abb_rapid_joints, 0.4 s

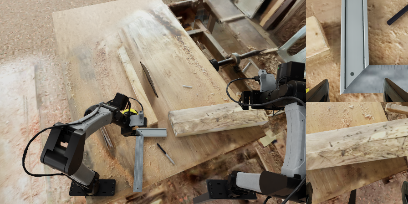R joints -12 78 98 -84 -7 -11, 278 -349 301, 45 3 -89, 3 -100 -2, 98. L joints -21 92 53 -36 31 65, 263 118 64, 2 -56 -83, -100 -1 -1, 58. Camera -106 39 908, 53 1 -85, 1 -100 0
T_ROB_R: MoveAbsJ [-11.7,77.7,97.6,-83.9,-6.8,-11.3], vmax, fine, tool0;
T_ROB_R: g_MoveTo 98.2;
T_ROB_L: MoveAbsJ [-20.9,92.4,53.3,-36.2,30.9,64.5], vmax, fine, tool0;
T_ROB_L: g_MoveTo 58.3;

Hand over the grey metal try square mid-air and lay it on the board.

T_ROB_L: MoveAbsJ [-21.2,92.9,54.0,-36.3,31.1,64.3], vmax, fine, tool0;
T_ROB_L: g_MoveTo 58.0;
